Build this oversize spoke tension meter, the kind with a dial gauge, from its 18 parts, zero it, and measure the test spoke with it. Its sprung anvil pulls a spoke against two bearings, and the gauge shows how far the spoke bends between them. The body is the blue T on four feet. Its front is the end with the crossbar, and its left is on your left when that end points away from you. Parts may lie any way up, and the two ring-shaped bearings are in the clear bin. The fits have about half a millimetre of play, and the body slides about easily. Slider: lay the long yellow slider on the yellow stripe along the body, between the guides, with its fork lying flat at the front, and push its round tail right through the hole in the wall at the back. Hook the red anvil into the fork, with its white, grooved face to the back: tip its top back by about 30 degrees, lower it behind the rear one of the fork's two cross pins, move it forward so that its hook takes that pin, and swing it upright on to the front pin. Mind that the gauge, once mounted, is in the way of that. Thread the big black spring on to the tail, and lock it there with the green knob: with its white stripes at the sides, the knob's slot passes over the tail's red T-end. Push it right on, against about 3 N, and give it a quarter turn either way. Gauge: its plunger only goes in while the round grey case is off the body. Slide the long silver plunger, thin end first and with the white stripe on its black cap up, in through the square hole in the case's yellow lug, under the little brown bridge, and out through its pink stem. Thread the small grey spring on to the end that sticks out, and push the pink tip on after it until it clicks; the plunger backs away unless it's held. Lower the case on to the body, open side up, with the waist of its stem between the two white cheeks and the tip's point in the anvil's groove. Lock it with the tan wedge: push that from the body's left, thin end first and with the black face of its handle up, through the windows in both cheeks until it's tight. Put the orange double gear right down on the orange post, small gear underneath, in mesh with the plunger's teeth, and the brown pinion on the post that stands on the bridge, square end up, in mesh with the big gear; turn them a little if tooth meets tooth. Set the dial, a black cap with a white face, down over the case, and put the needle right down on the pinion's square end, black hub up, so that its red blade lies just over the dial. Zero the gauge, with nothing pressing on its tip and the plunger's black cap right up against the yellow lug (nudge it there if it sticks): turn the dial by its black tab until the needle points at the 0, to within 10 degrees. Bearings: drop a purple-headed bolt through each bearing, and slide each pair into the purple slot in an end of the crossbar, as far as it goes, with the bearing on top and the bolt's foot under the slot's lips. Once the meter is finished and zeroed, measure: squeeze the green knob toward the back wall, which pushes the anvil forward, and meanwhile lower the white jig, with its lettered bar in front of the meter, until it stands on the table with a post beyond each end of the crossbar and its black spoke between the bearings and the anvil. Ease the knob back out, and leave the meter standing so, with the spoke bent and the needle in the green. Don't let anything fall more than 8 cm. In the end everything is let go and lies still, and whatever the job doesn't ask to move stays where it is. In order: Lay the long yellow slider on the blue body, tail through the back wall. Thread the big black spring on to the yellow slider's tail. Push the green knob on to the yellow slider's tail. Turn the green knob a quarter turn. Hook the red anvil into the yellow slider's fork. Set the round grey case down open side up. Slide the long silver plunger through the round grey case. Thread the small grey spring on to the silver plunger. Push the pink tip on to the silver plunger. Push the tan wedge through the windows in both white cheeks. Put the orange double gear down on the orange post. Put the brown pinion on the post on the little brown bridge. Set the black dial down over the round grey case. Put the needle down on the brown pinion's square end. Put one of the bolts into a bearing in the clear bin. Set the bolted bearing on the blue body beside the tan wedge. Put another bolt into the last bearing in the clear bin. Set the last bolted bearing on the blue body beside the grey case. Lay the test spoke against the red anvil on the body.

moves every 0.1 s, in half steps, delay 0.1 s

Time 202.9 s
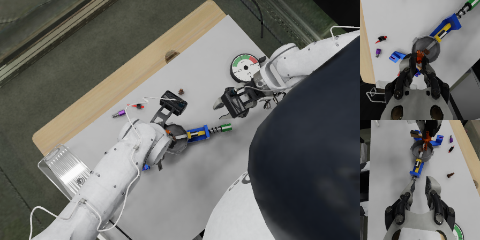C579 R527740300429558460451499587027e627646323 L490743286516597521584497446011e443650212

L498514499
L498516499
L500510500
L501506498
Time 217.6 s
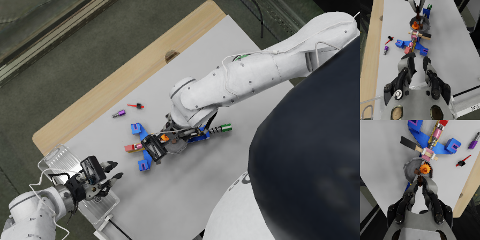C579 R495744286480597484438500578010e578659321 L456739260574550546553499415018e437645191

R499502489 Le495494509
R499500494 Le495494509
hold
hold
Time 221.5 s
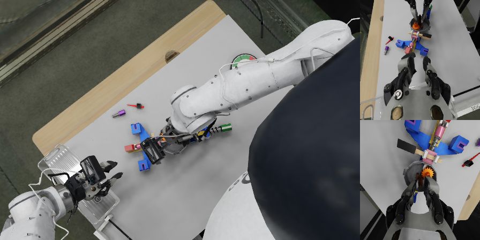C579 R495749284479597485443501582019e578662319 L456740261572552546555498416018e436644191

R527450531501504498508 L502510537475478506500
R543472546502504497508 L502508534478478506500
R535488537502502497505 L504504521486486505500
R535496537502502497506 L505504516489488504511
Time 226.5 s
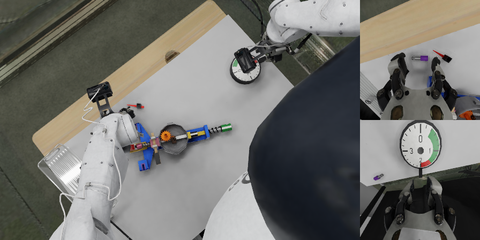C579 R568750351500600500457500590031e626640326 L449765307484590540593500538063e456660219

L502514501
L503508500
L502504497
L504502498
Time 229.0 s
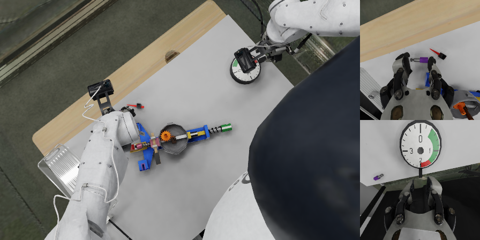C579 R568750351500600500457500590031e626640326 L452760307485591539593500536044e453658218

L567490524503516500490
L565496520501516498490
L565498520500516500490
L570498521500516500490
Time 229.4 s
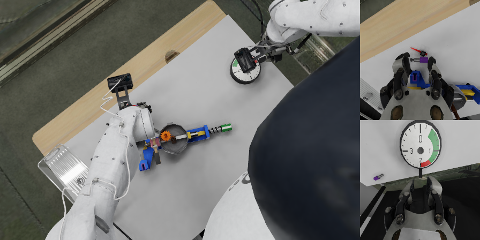C579 R568750351500600500457500590031e626640326 L468758311491591541597499524044e456658221

L564496522500516500490
L561496519500516500490
L563496520502516501490e529510518
L563498520502516501490e531512516
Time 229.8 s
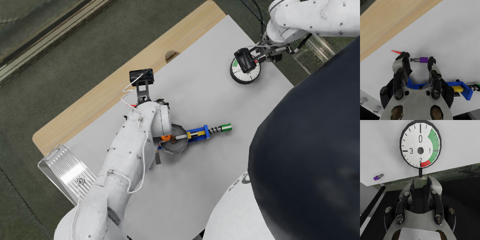C579 R568750351500600500457500590031e626640326 L481757315495591542599500512044e461659226

L563506516498514499490
L553506516498512499490
L544506511500510500490
L526506505499506502490
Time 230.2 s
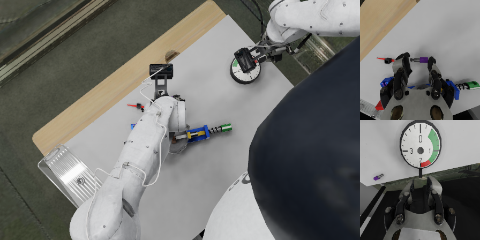C579 R568750351500600500457500590031e626640326 L492758318500591542600498504043e466660229

L513516503
L505522504500502500490
L503524500
L501520498
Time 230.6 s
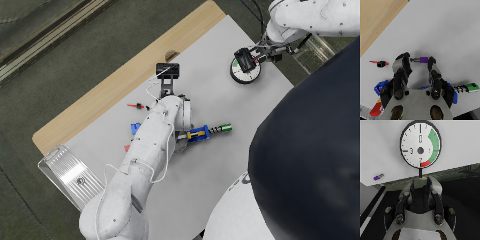C579 R568750351500600500457500590031e626640326 L495762319501591542600498501043e470661231

L500514500
L500514500
L499514502
L500516500
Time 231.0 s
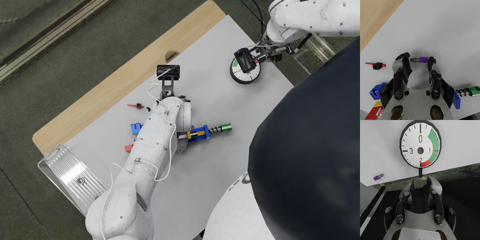C579 R568750351500600500457500590031e626640326 L496765319501591542600498501043e472662231

L497514500
L498508499
hold
hold
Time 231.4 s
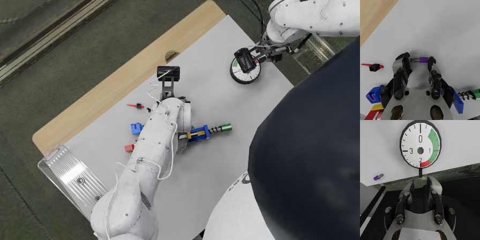C579 R568750351500600500457500590031e626640326 L495766319501591542600498501043e474663232

hold
L499500502500502500514
L500500500500502500514
L497500500502500501512
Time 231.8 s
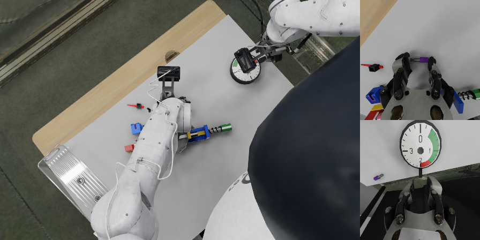C579 R568750351500600500457500590031e626640326 L496766319501591542600498501049e474663232

hold
hold
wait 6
R500516500 L500484493
R500528500 L500470487
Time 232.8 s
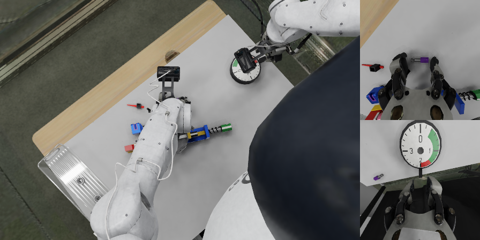C579 R568751352500600501457499590031e626641326 L496766318501591542600499501056e472663231

R502532497 L500464490
R502526497 L500468493
R502518497 L499478494
R502518497 L497490500
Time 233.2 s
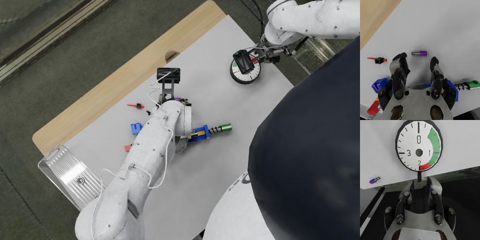C579 R568755352500600500457499590031e624643326 L496760316501591542600498501056e467662228

R502518497 L498496503
R501518496 L498496503
R501518496 L498496503
R501518496 L498496503
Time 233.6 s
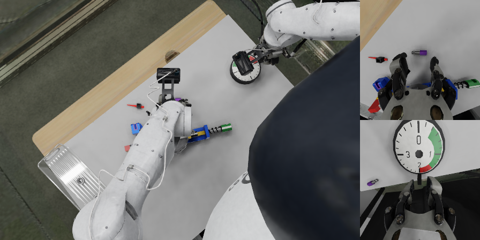C579 R568758352500600500457499590031e623644326 L496760316501591542600498501056e466662228

R502516497 L498498503
R502510497 L498498503
R502504497
R501504496
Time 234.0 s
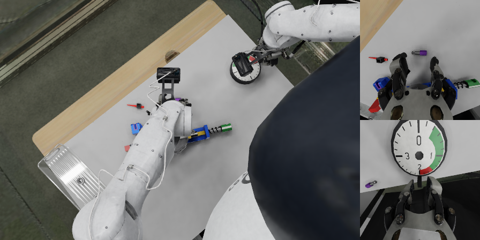C579 R568760352500600500457500590031e622645326 L496760316501591542600498501056e466661228

R501504496
R501504496
R501502496
R502502497
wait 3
R501502498501500498469
R501502498501500498469
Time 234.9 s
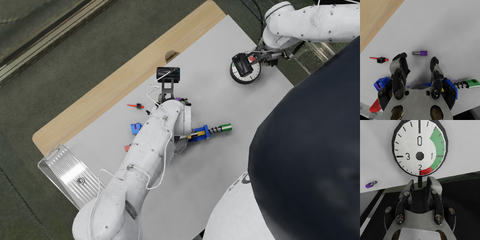C579 R568760352500600501457500590024e622645326 L495760316501591542600499501056e466661228

R498500499500500500483
R498500499500500500491
R498500499500500500491
R498500499500500500491
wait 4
R498482499 L470498492502506497488
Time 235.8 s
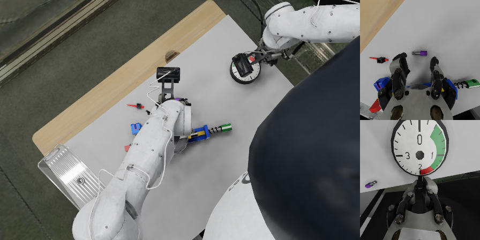C579 R568760352501600501457499590010e622645326 L495760316501591542600499501056e464661227

R498464499 L443496486506512492488
R498454506 L423494486508510493492
R483458489500504503491 L430492486509512492485
R471466472500508503491 L431492485510514490486
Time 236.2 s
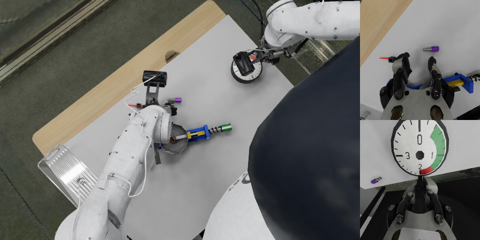C579 R568754350501600501458500591010e624643326 L485759313510589546599494492042e458659222

R464470465500508500491 L427494484509512492492
R460474460500510500491 L427494487506510492490
R451476452500512503491 L427494487506510492490
R449478445499512502491 L426494488509510492494
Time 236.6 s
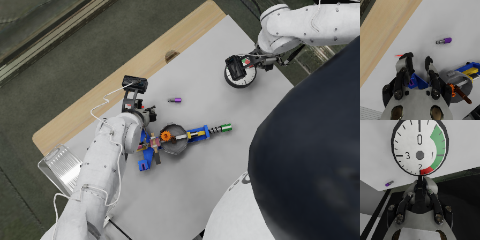C579 R560748341501600501467499594010e624643326 L471757310523584549597486479023e451656217

R467486464 L449498491505504496500e493500487
R468488466500506500491 L475500496
R463484459503512500491 L504502498
R448480443499510502491 L504504495
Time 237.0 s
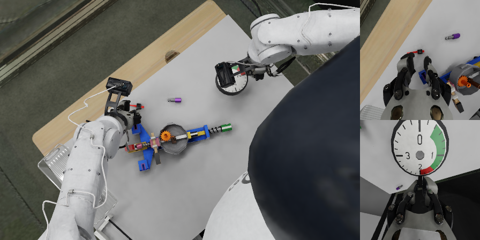C579 R554745334501600501473499596010e621644326 L464757309525582551596485477022e449655215

R468486463499506502491 L502504497
R468486466499506502491e488518496 L502502497
R463484456500512500491 L502502497
R448480443499512502491 L502502497
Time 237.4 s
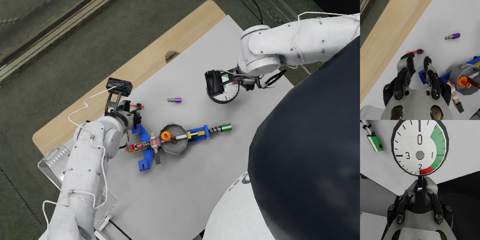C579 R545742324501600501482499598010e617648326 L464757309525583551596485477022e449655215

R468488463499506502491 L502502497
R468488466499506502491 L502502497
R463484456500512500491
R450478444499512502491e454508507
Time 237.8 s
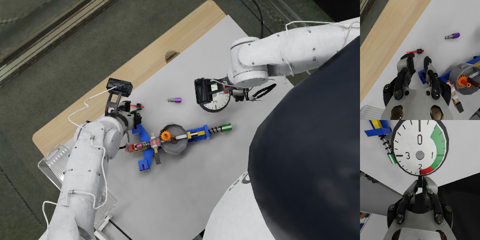C579 R538739315501600501489500599010e611652326 L464757309525583551596485477022e449656215

R468486466499506502491e466496512
R468486470502504501491
R459482461503512500491
R449478445502510501491
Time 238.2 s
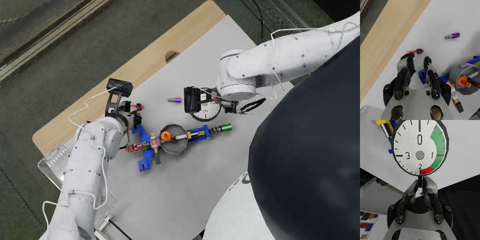C579 R532736308502600500496500600010e604653327 L464757309525583551596485477022e449656215

R466486469e459490511
R467486467499506502491e456482514
R460482464502512501491
R449478451502512501491
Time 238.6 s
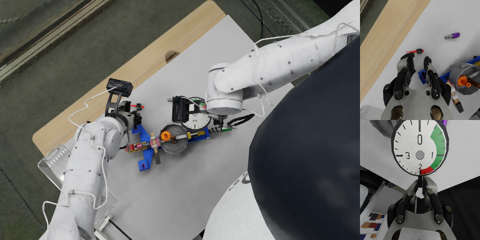C579 R525733299501600500503500600010e595653328 L464757309525583551596485477022e449656215

R469486471502506501491
R468486470502506501491e451482508
R464484465500510500491e440476507
R458482466502506501491
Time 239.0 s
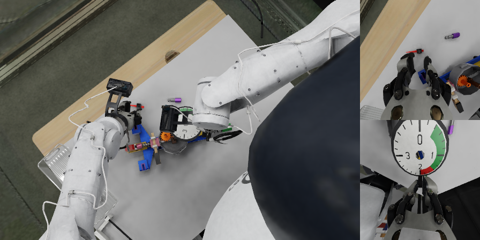C579 R517729289502600499511501599010e584653327 L464757309525583551596485477022e449656215

R467488474502508501491
R479492484
R488506493e474480505
R488516496503504500491e474478505
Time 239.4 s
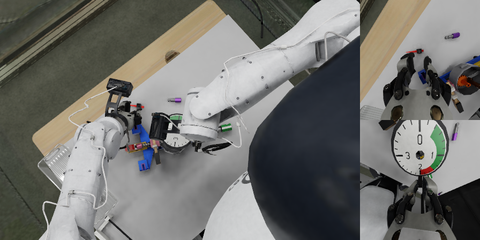C579 R512728284501600499514501599010e577652326 L464757309525583551596485477022e449656215

R492518501
R491514498
R492514497
R494514495e487492500
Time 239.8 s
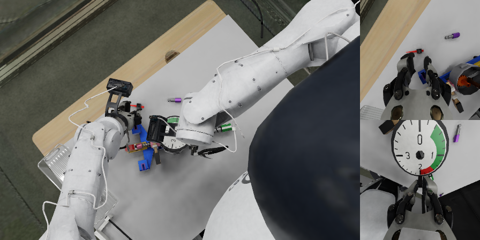C579 R511731283502600500516500599010e573651326 L464757309525583551596485477022e449656215

R495514496500502500491e486488502
R493510502
R493508502
R496504502
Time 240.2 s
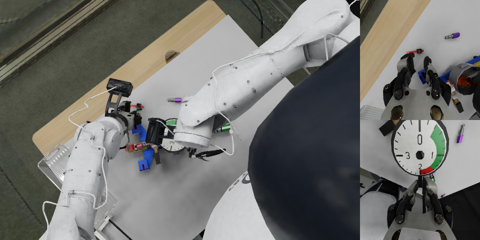C579 R510734282502600500517500599010e571650326 L464757309525583551596485477022e449656215

hold
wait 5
R500502500500500503491
R500506500
R503516500
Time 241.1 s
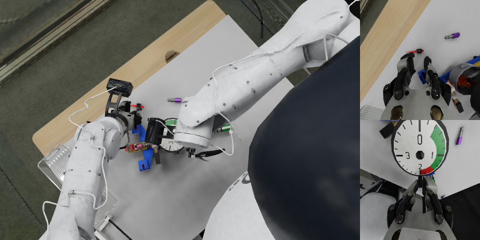C579 R509735282500600500517500599010e571651325 L464757309525583551596485477022e449656215

R501522498
R501526498
R501528498
R500528500
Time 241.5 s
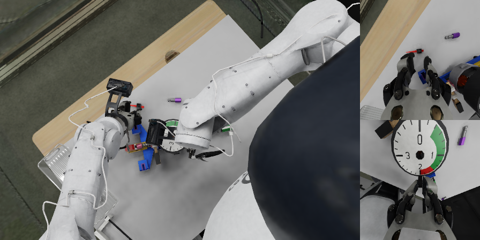C579 R510740282500600500517500599010e571653324 L464757309525583551596485477022e449656215

R500522500
R500518500
R501510498
R500510497
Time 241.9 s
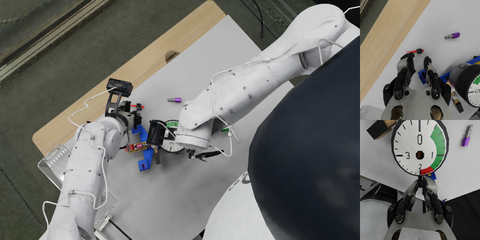C579 R510743282501600500517500599010e572655323 L464757309525583551596485477022e449656215

R498512499
R500514500
R500514500
R500508500
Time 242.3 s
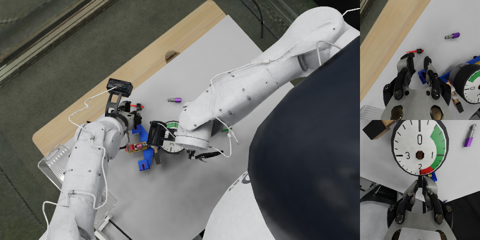C579 R510746282500600500517500599010e572656322 L464757309525583551596485477022e449656215

hold
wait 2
R500502500502500501514
R500502500502500501512
R500502500502500501509
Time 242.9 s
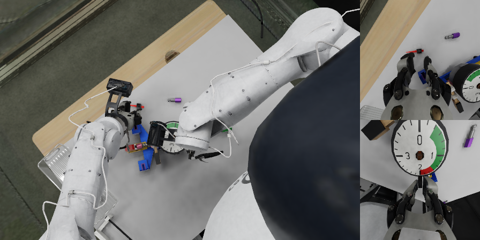C579 R510746282500600501517499599020e572656322 L464757309525583551596485477022e450656215

hold
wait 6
R500476500 L504506505495496509509
R500456500 L505512509489492517509
R498452503 L516508512489496514506
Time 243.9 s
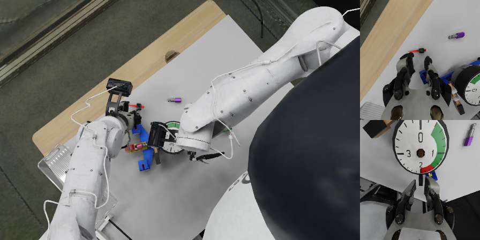C579 R510744282500600501517499599021e572655322 L463759309519585549598489481028e450656216

R498472503 L510500510495498506500
R498490503 L505508514494496511500
R499498502 L505516514489492517500
R499498502 L509510515491496511500
